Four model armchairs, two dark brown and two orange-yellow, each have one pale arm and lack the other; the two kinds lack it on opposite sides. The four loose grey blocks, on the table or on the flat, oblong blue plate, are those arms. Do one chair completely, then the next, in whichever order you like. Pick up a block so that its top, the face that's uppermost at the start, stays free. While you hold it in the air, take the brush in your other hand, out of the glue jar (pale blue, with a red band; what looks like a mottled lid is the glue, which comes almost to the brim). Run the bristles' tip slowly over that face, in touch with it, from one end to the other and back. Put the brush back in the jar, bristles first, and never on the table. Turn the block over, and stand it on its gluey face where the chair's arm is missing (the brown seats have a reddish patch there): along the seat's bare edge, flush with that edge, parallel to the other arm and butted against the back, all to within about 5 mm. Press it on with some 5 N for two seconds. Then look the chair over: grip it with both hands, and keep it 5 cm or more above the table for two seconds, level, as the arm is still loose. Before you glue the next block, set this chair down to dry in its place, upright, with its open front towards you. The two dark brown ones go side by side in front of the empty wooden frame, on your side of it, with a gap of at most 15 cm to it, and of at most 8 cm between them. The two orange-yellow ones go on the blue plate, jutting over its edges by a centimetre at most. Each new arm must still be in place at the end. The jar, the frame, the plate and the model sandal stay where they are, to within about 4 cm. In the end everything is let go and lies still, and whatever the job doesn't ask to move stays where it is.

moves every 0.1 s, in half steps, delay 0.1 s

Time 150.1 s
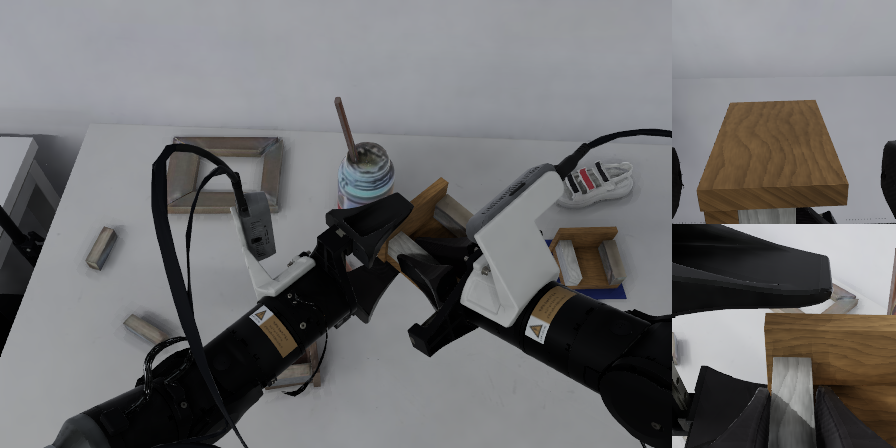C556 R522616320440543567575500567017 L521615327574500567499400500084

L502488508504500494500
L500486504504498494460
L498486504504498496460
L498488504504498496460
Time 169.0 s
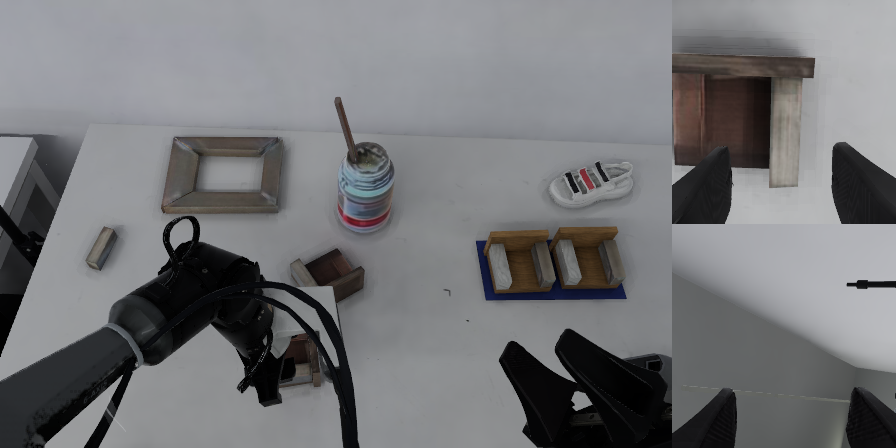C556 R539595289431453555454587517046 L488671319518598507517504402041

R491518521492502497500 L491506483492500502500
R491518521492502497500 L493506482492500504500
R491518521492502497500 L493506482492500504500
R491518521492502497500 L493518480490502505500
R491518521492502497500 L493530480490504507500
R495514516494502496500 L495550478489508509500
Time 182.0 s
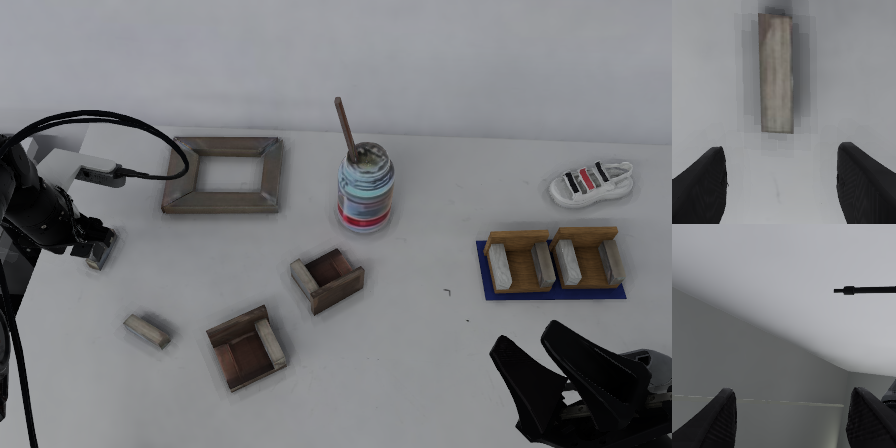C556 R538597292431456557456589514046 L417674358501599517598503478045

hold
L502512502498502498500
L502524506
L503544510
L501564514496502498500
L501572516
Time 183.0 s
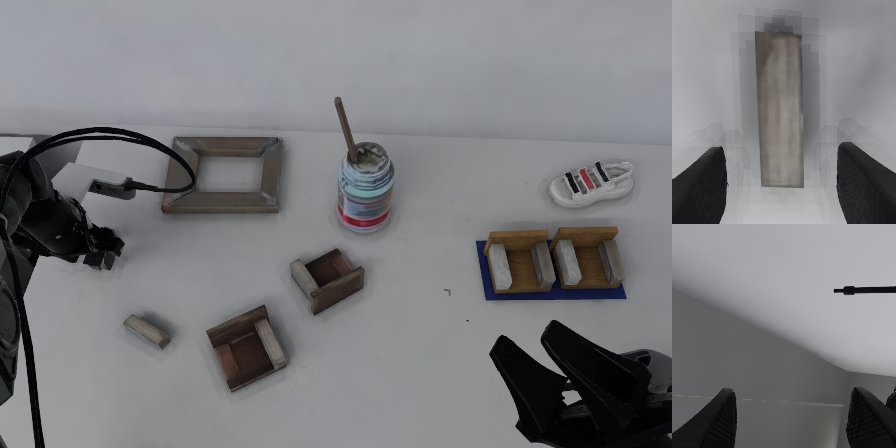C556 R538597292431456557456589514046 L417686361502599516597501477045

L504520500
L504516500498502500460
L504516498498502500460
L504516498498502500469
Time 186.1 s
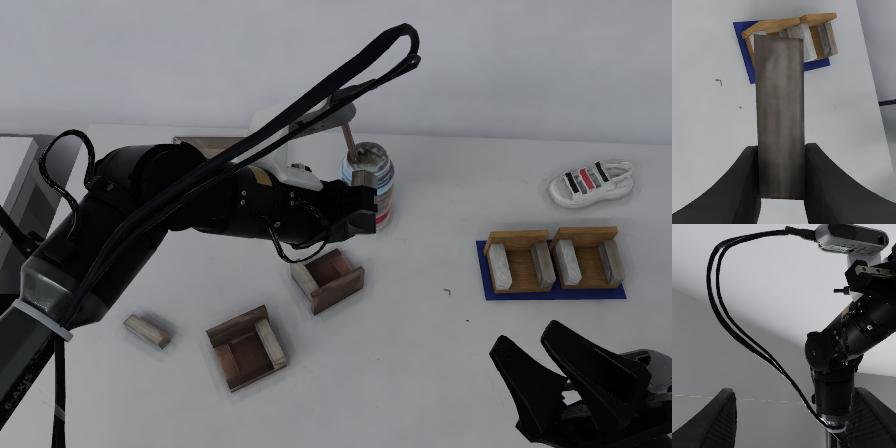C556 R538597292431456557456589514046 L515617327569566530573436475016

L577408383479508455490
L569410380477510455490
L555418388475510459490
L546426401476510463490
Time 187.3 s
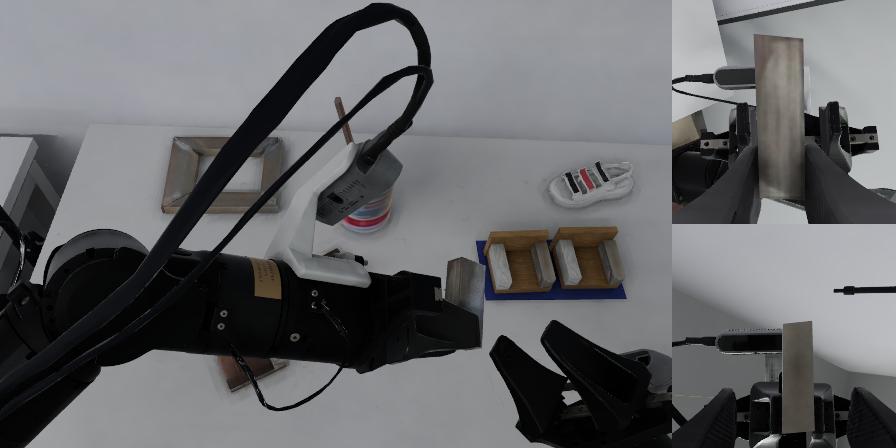C556 R538597292431456557456589514046 L526595292588546509547414481016

L521496521496494492490
L521496521496494492490
L521496521496494492490
L521496521496494492490
L519498519496494494490
L515502515496496496490
L511504509
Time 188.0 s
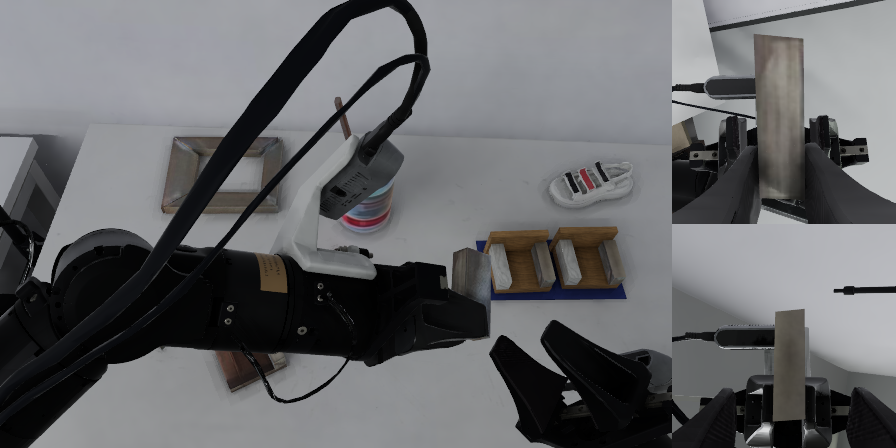C556 R538597292431456557456589514046 L528594294589543510545412483016

L506502506
L506502506
L506504504
L506504506
L506504506
L504504506
L504504506
L504504506
L504504506
L504504506
L504504506
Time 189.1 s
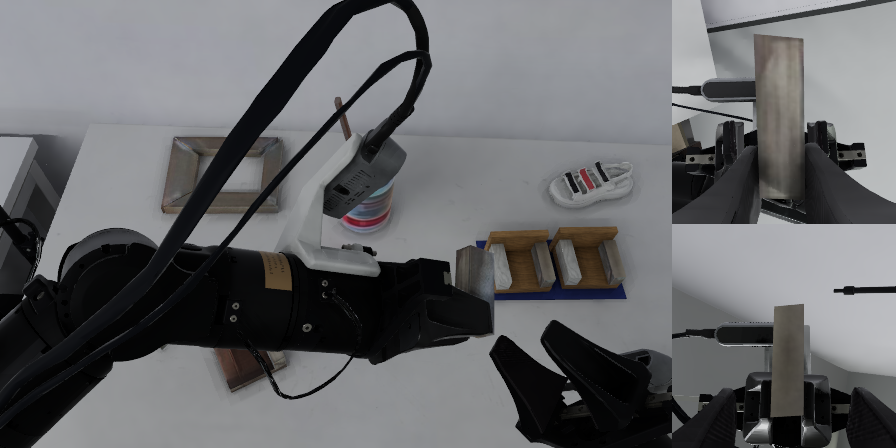C556 R538597292431456557456589514046 L529594294590543510544412484016

L502502504
hold
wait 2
R495496508498502500500
R489492519496502500500
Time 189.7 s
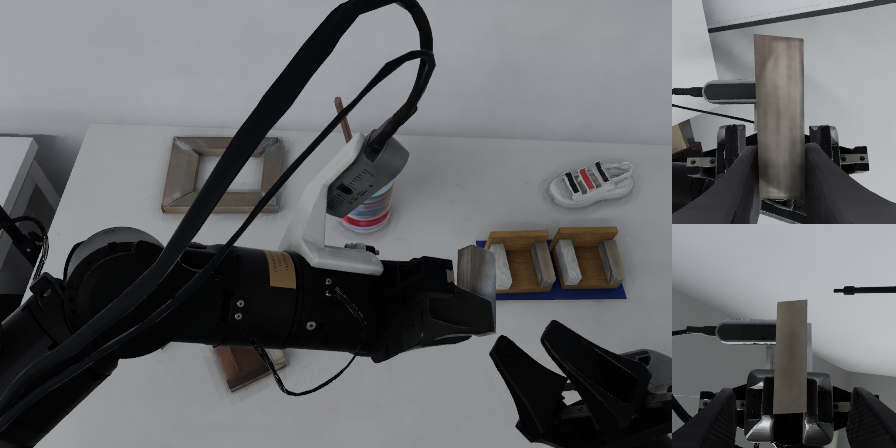C556 R538597292431457558456589514046 L529594294590543510544412484016

R480486531494504500500
R472482540492504500500
R468480538494504500500
R468478532
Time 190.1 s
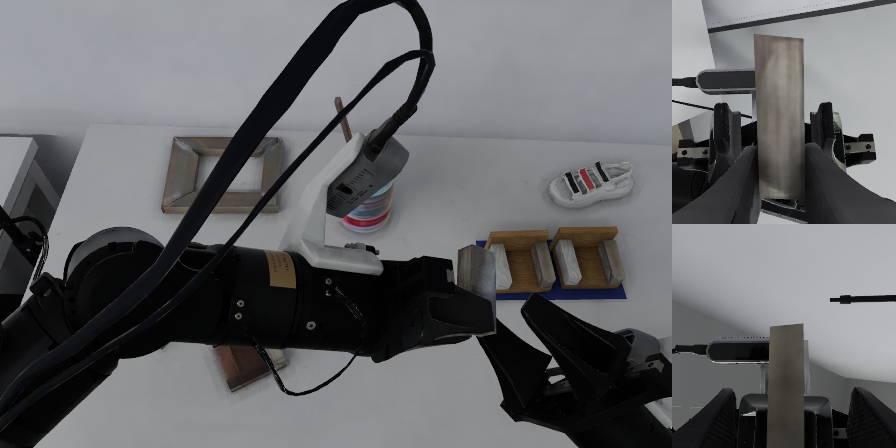C556 R533595298431460561457590511046 L529594294590543510544412484016

R475482520
R483484511
R490488503
R496492498
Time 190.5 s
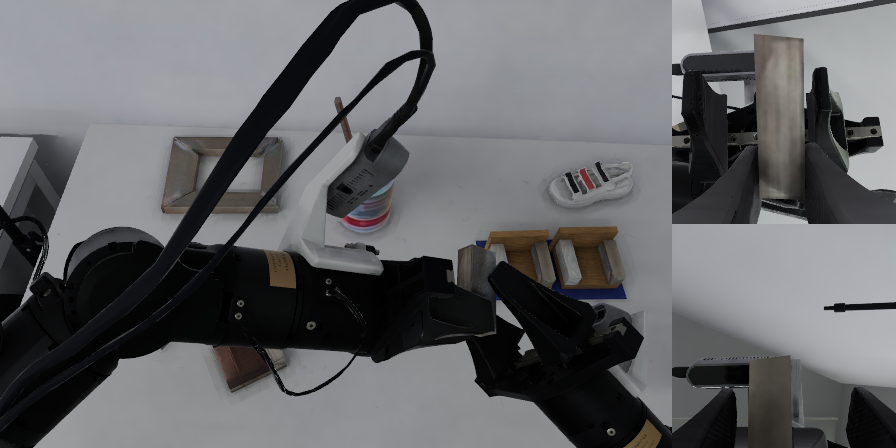C556 R530594302432461562458590510046 L529594294590543510544412484016

R500492494502500502460
R500492494502500502460
R500494494502500500469
R498502492502498496485 L502496496
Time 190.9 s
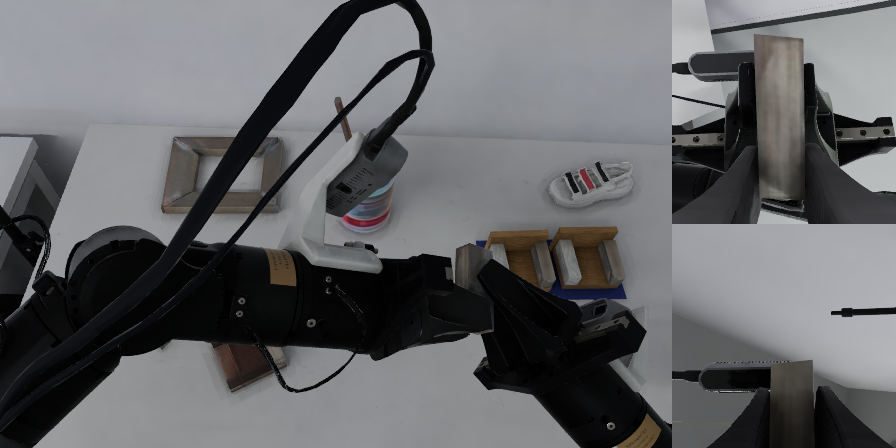C556 R530592302433459562456589511016 L529595295589544511545412485016

R498502492502498498485 L502496496
R496504492502498498485 L502496496
R496504492 L502496496502502500531
R496504492 L502496496502502500531
R498502492 L502496496502502500524
R497500490 L500496498500500500505
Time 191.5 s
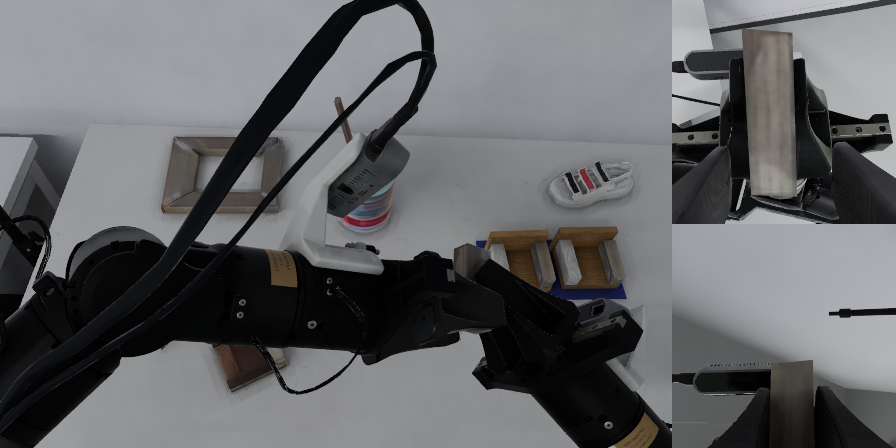C556 R530593303433460563456589511016 L529594295590543510545412484046

R497500490
R497500490
R497500490
R499498490 L490494499
R499498490 L482492495500502500500
R499498490 L462488502500498502500
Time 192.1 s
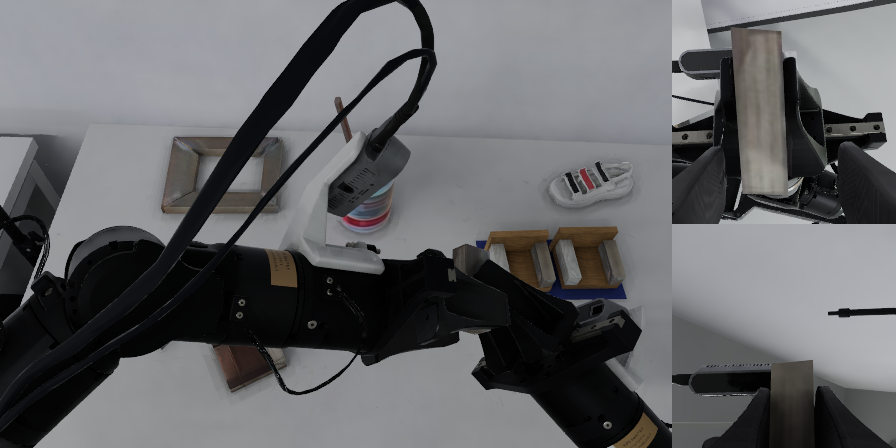C556 R530593303433460562456589511016 L529594295590543510544412484046

R499498490 L444484507498494504500
R508508498496500502490 L422492529497482512500
R516518505488504507490 L407502548495472518500
R540544526471514518490 L403524582494458526514
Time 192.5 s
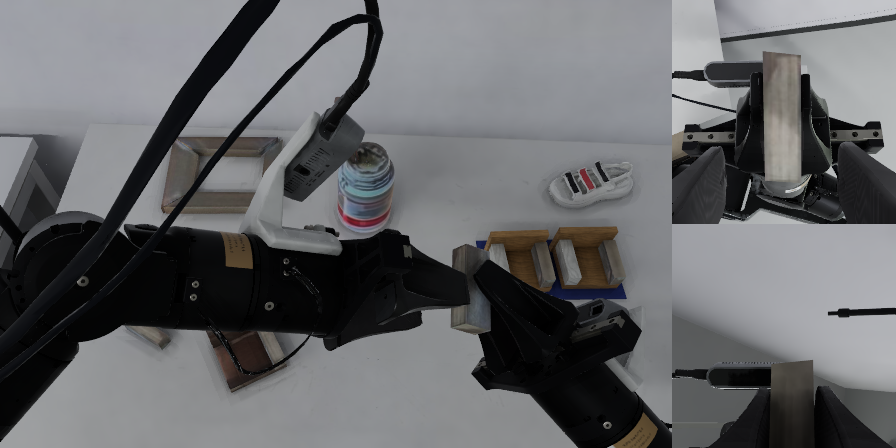C556 R530594303433461563456589510016 L519592300587547517549413490046

R561566544456522529490 L404542606494450532514
R581582553450530533490 L422554627502448532508
R591588550452532535490 L439562640508452532500
R582566535466528528490 L457574649516460533500
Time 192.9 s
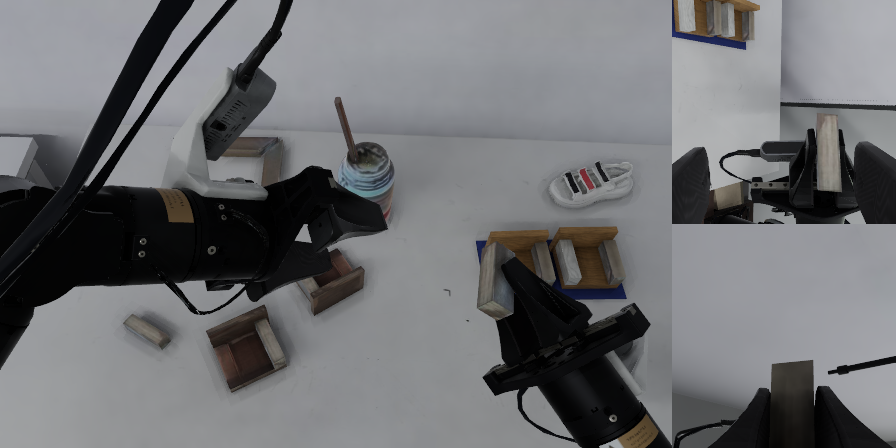C556 R542606312451472583443582494016 L506598317571559538563422504060

R567546522479520523490 L467580654522464535500
R541518508493510514490 L471580654528470536500
R518504499500504508490 L471580652533474540500
R504496494 L475582648537482544500
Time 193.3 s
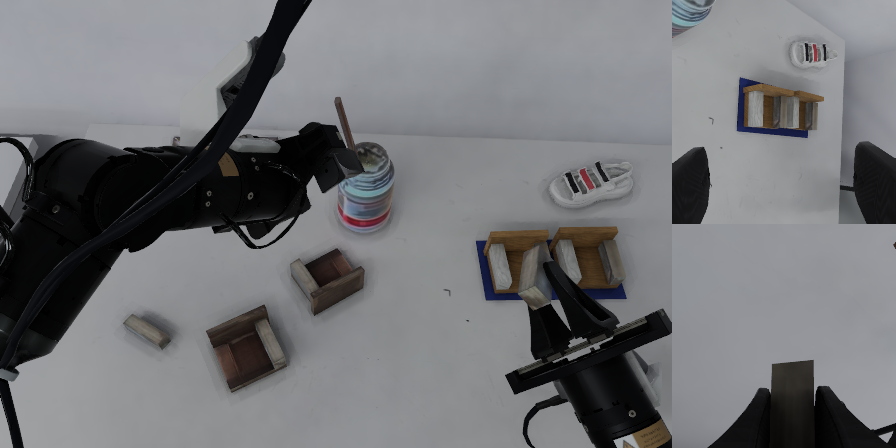C556 R550613316463477590434575491016 L503611341552564556575434507060

R500496492 L479582642541488548500
R497494490506496498490 L490582635545498551500
R495494488506496498490 L500580630549506553500
R495496488506496498490 L511574610547514549500
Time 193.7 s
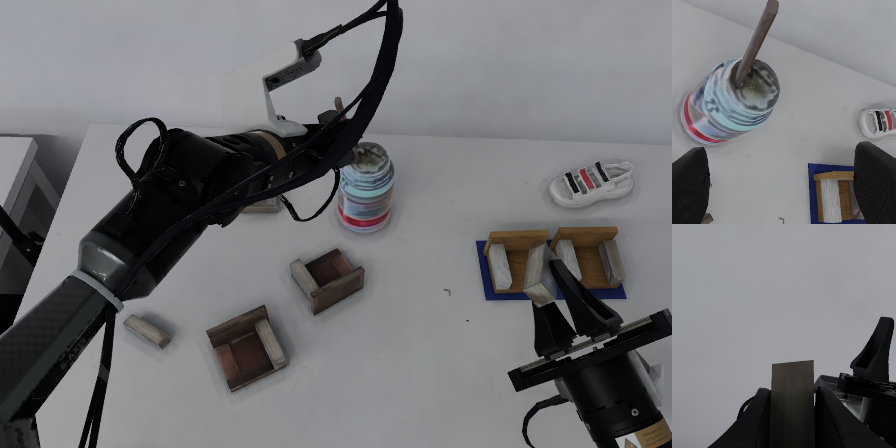C556 R551612316464477590433574492016 L503628364535564569588453499060

R493496488506496498490 L518564589545520545500
R493496488506496498490 L518542559536520536500
R493494488506496498490 L514520537530518526500
R493496488506496498490 L505494518523512517500
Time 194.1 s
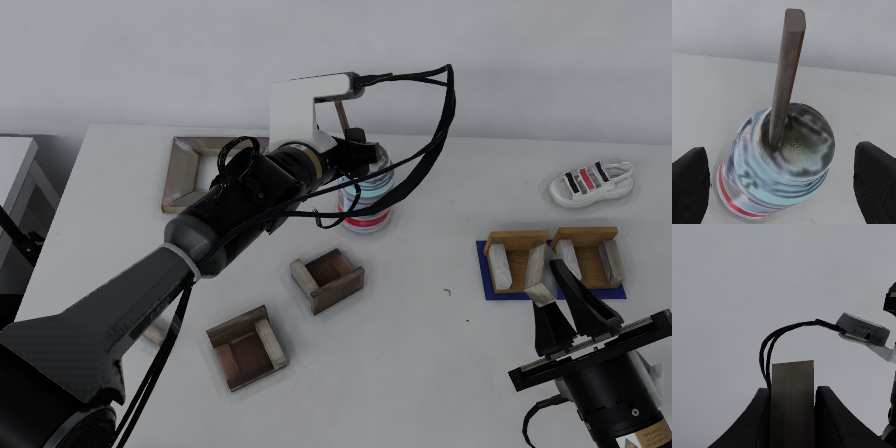C556 R551612316464477590433574492016 L506643376530560574595472484060

R495496490506496496490 L498476506517508509500
R495496490506496496490 L494468500514506507500
R493496490504496496490 L492466498512504505500
R493496488504496498490 L492464498512504505500
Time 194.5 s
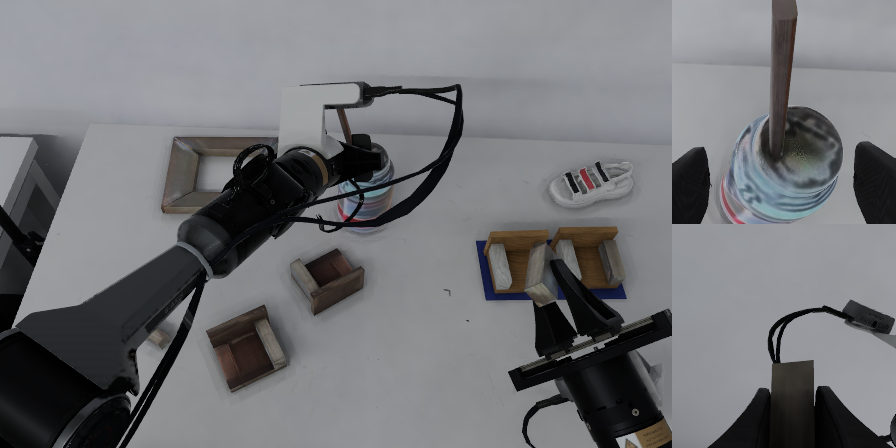C556 R551612316464477590433574492016 L507644377530559575595474482060

R493496488504494496490 L492466498512504505500
R493496488506496496490 L492466498512504505500
R493494488506494498490 L492466498512504505500
R493492488506494498490 L492466498512504505500
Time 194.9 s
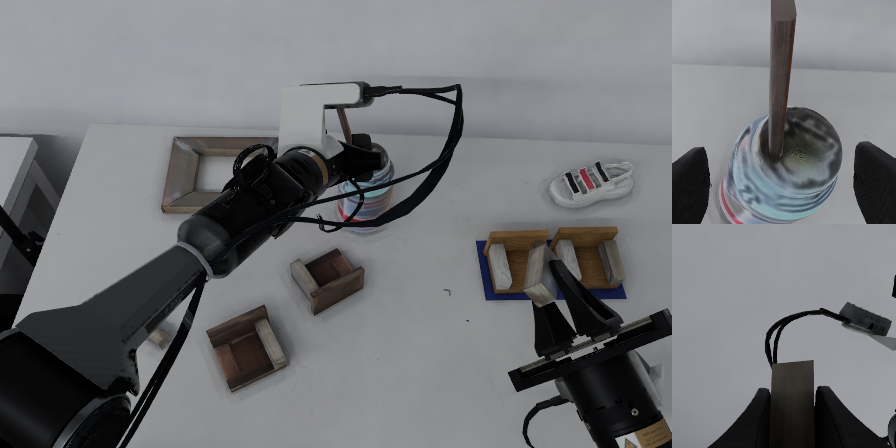C556 R551613316464477591433574492016 L507644377530558575595474482060

R493492488506496498490 L492466498512504505500
R493494488506496498490 L492466498512504505500
R493494488506496498490 L492466498512504505500
R493492488506496498490 L492466498512504505500
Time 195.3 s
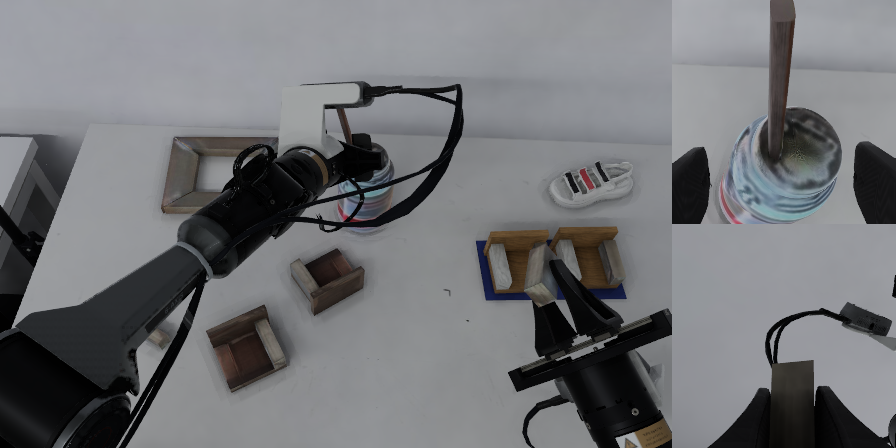C556 R551613316464477591433574492016 L507644377530558575595474482060

R493492488506496498490 L492470497510504505500
R493492488506496498490 L492474497508502503500
R495492488508496496490 L494480498
R495492488508496496490 L496486498
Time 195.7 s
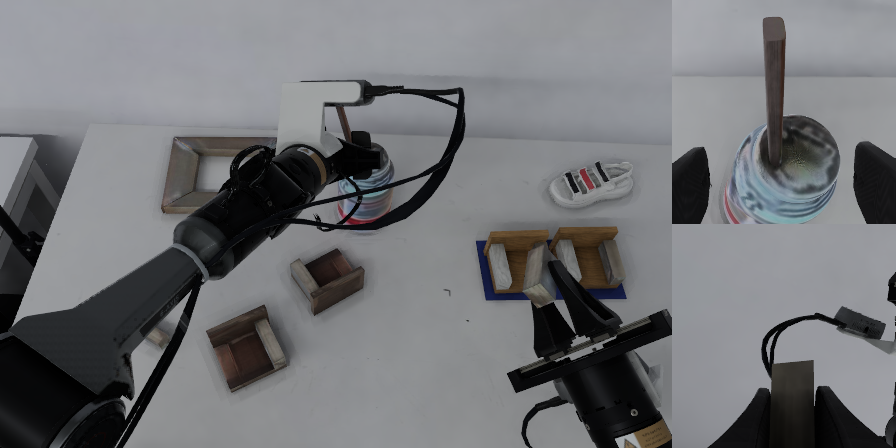C556 R551613316464478591433573491016 L507642377530556577595477479060

R495492488508496498490 L496488498
R493492488508496498490 L496488498
R493492488508496498490 L496488498
R493494488506496496490 L496488498
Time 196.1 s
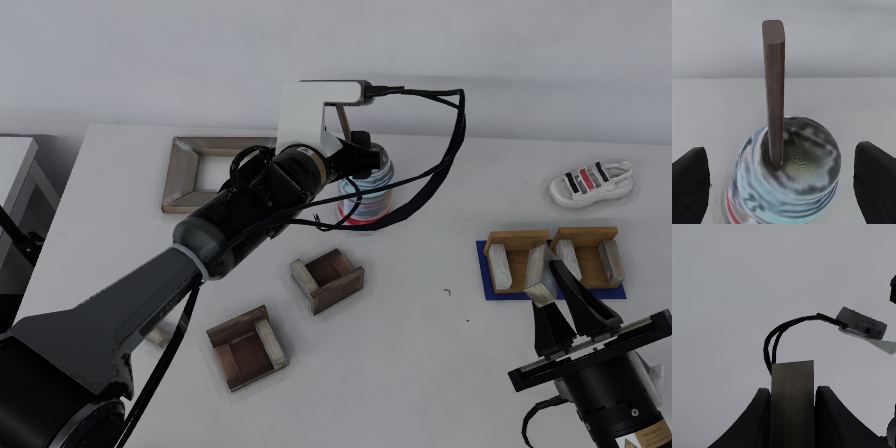C556 R551613316464477591432573492016 L507642377530556577595477479060

R493494488506494496490 L496488498
R493496488506494496490 L496488498
R493496488506494496490 L496488498
R493496488506494498490 L496490498
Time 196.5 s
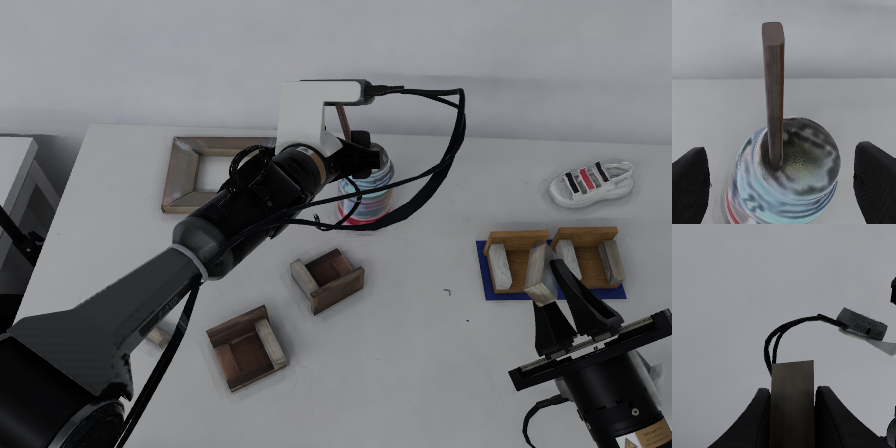C556 R551612316464477590433574492016 L507641377530556577595477479060

R493496488504496498490 L498496500
R493496488504496498490
R493496488506496496490
R493494488506496496490
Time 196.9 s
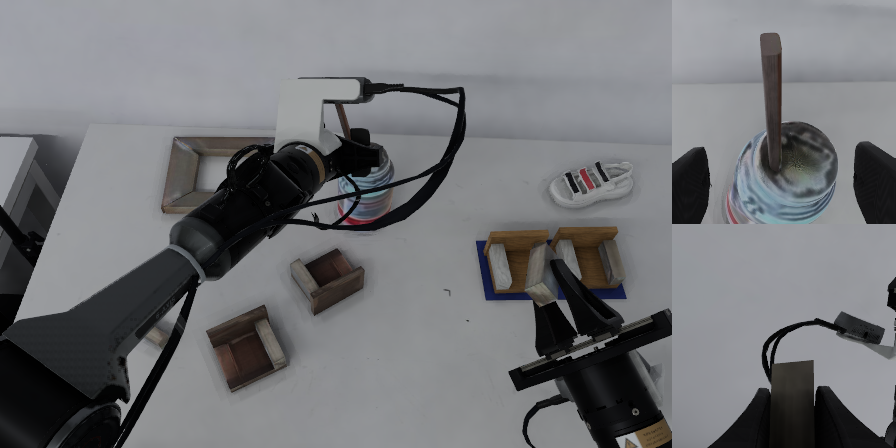C556 R551613316464477591433574492016 L506640377530555578595478479060

R493494488506496496490
R493494488506496496490
R493494488506494498490 L500506504500496500500
R493494488506494498490 L500512508500494502500
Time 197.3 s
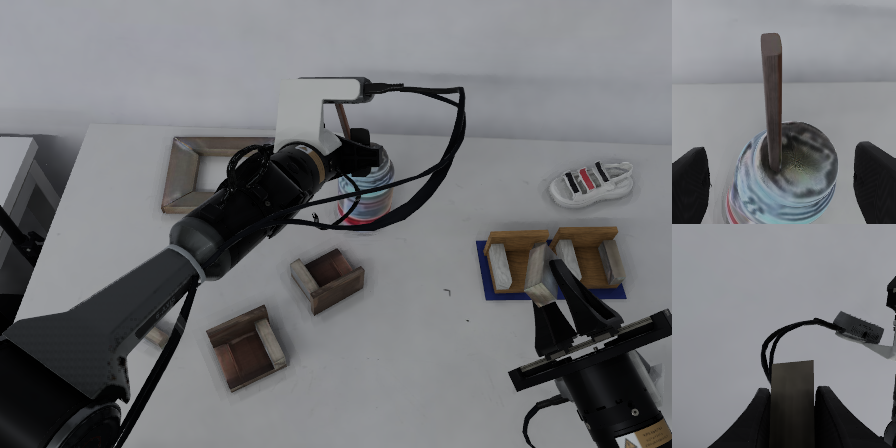C556 R551613316464477590433574492016 L506640377530555578595477479060

R493496488504496498490 L501526516500486504500
R495496490 L503542522500482508500
R497496490 L504546530502480508500
R498494492 L502542538504480508500
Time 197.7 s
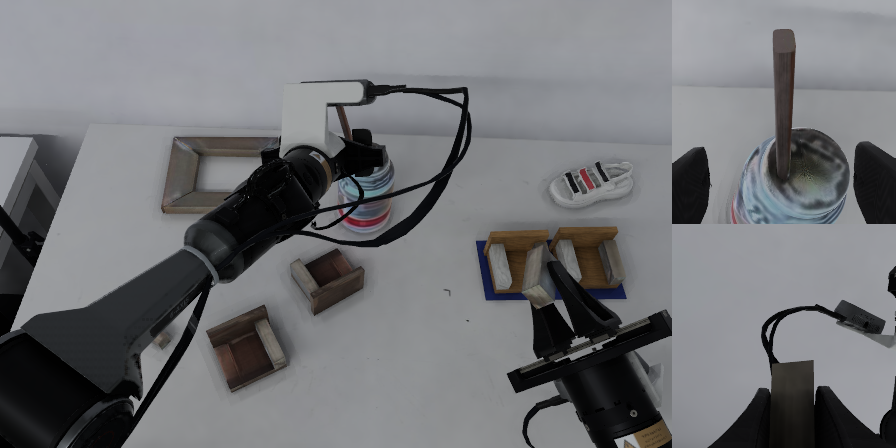C556 R551613316463477590434574492016 L507643379525554581597479485060

R498494492 L501528542504484506500
R498494492 L501520542502488504500
R498494492 L496514532500492504500
R498494492 L492510525500494504500
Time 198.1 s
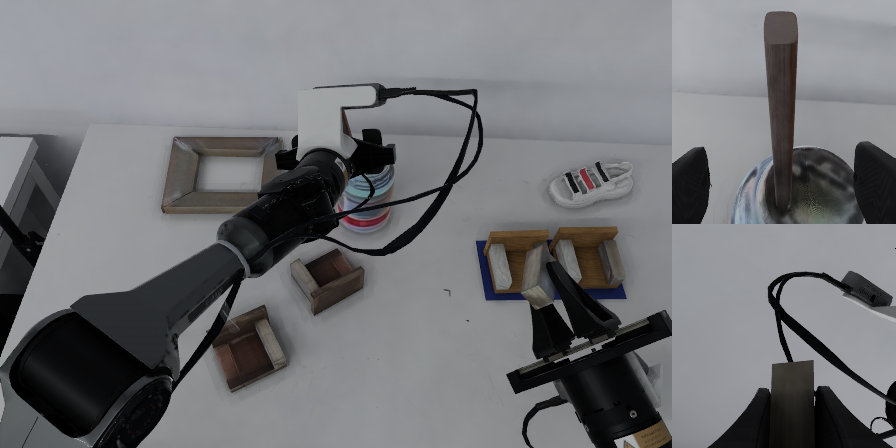C556 R551613316463477590434574492016 L510648385521552583597479489060

R498494492 L489506515500494504500
R498494492 L489502511500494504500
R498494492 L487500509500494504460
R498494492 L487498509500494504460
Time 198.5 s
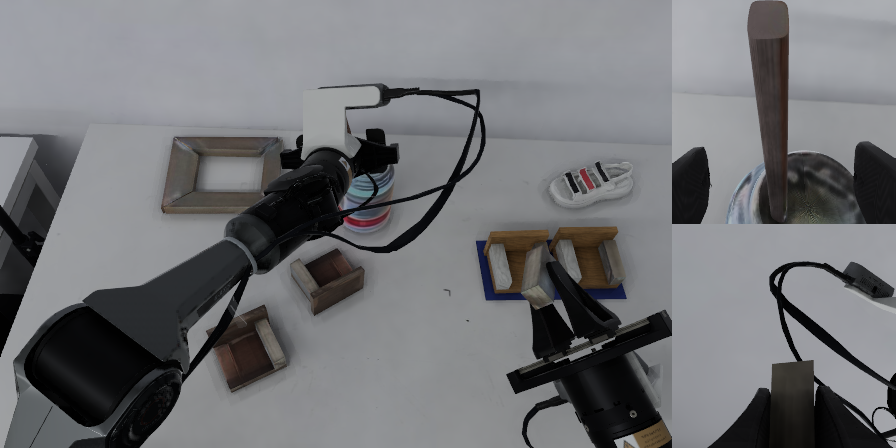C556 R551613316463477590434574492016 L510649386521552583597479489047

R498494492 L484498507500494504460
R498494492 L486498507500494504473
R498494492 L486498507500494504488
R498494492 L484498507500494504494
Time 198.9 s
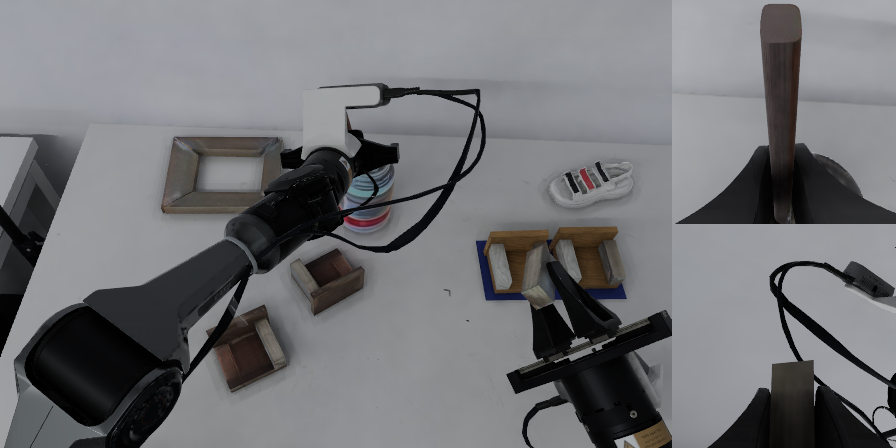C556 R551612316463477590433574492016 L510649386521552583597479489007

R498496494 L484498507500494504494
R498498496 L484498507500494504494
R498500496 L482480507500494504494
R498500496 L480464507500492504494
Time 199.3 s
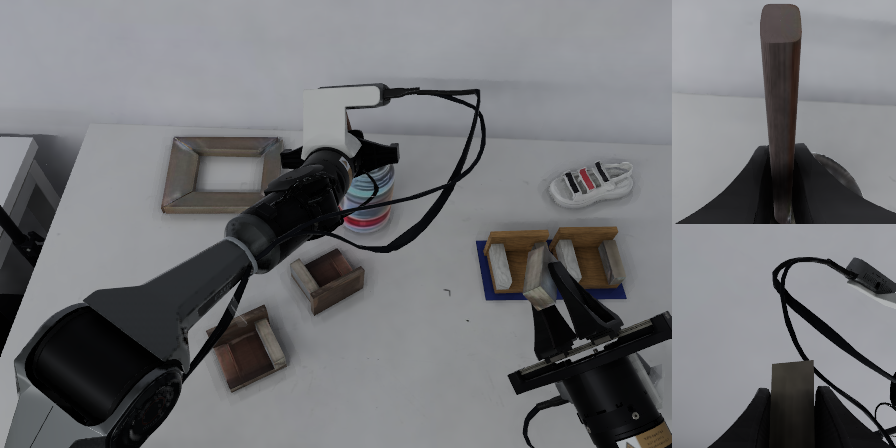C556 R551612315463476590434574492016 L510649386521552583597479489007

L482428507500494504494
L484400505502496502494
R498498496 L486372501
L488358497
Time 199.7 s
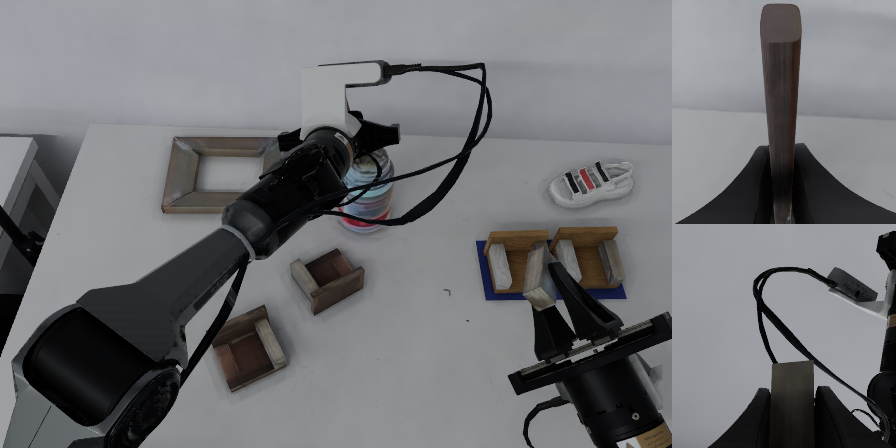C556 R551612315463476590434574492016 L510641388519553583597479490007

L493354486500500496494
L499358476496502492494
L516374441486506473494
L532390408477510455494
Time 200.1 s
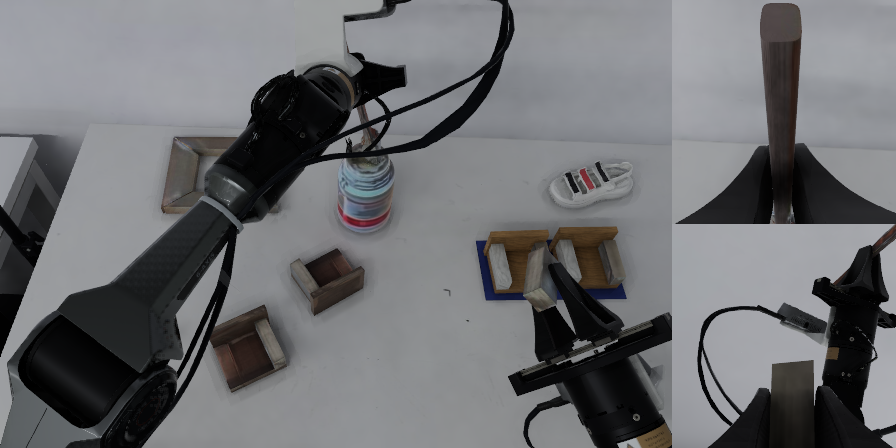C556 R551612315463476590434575492016 L510616385522554582596474491007

L550414375464514440494
L559420354458516430494
L563418346458518430494
L559422346458518434494
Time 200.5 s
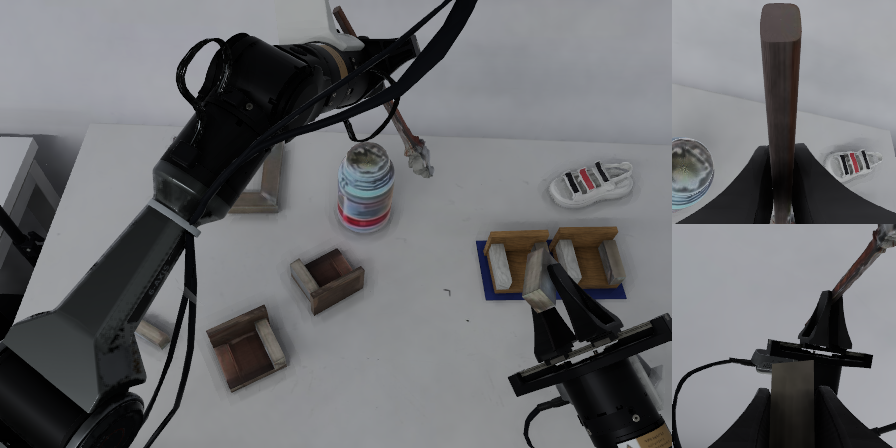C556 R551612315462476589434575492016 L517602365544558568582442496007

L546442377465516450494
L536460408474514464494
L527482448485510479494
L520496475489506489494
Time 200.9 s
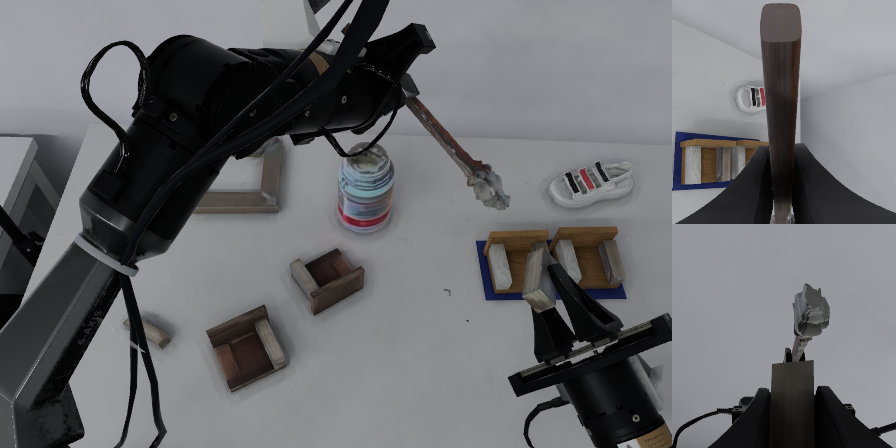C556 R551612315462476589434575492016 L521593349560555558567426501007

L519504489494504492494
L518506493494504494494
L518504495496504494494
L518502495496504494494
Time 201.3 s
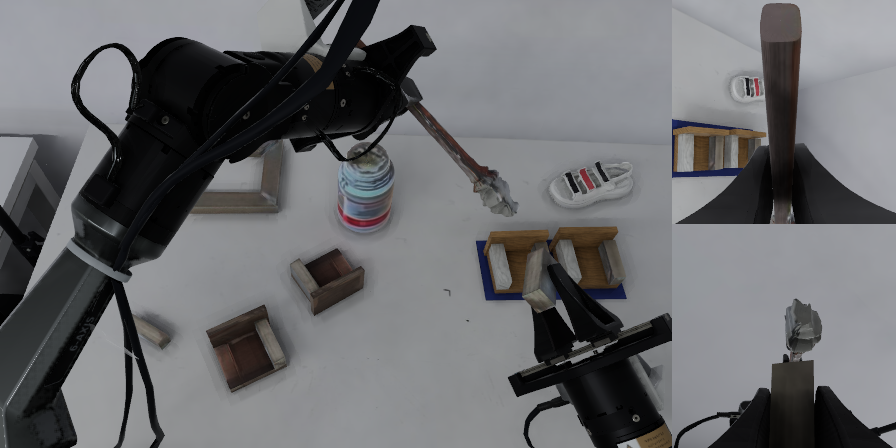C556 R551612315462476589434575492016 L521593348560556557567426503007

L518502495496506494494
L518502495496506494494
L518502495498504494494
L516500497498504494494
L516500497498504494494
L516500497498504494494
L516500497498504494494
L516500497498504494494
L516500497498504494494
L516500497498504494494
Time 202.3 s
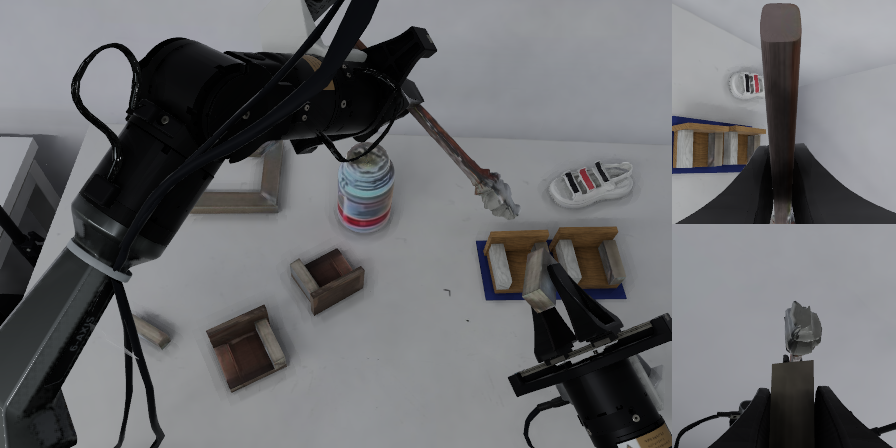C556 R551612315462476589434575492016 L522593348561556556566425503007

L514500499
L510502501
L508502502
L506502504
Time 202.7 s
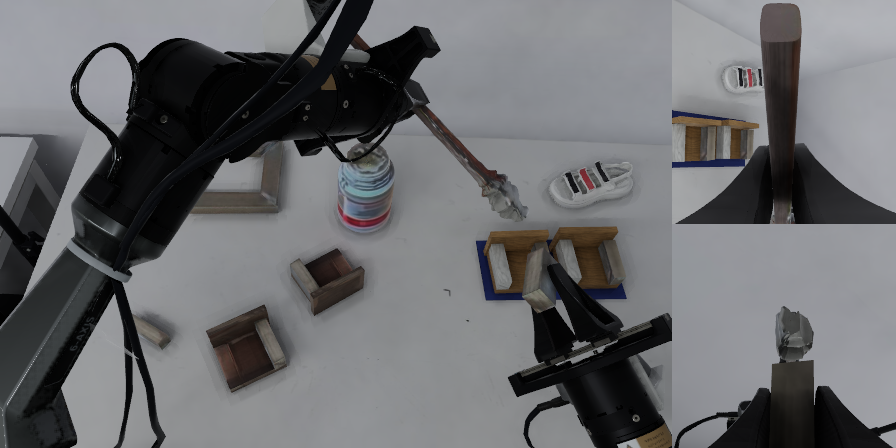C556 R551612315462476589434575492016 L523593347562555555565424503007

L506504504
L506504504
L506504504
L506504504
L506504504
L506502496502500500494
L505502488504498500494
L502502470506498500494
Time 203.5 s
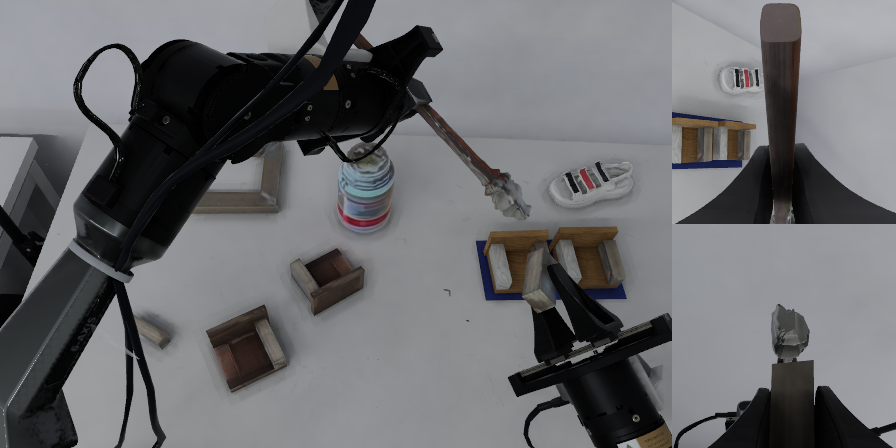C556 R551612315462476589434575492016 L524594347563555555565424502007

L497496456508496500494
L493488456508496498494
L492486464508496498494
L494492472
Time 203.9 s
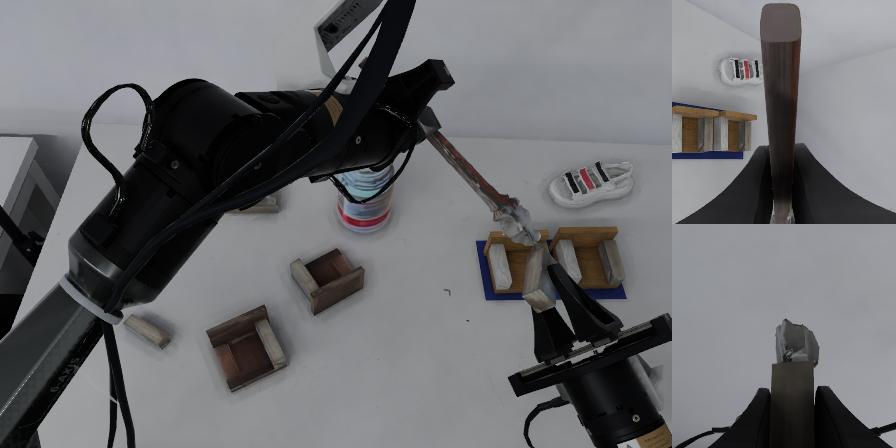C556 R551612315462476589434575492016 L525594340563554557565424500007

L499500478502498500494
L504504474498500500494
L508508469
L504508468494502502494
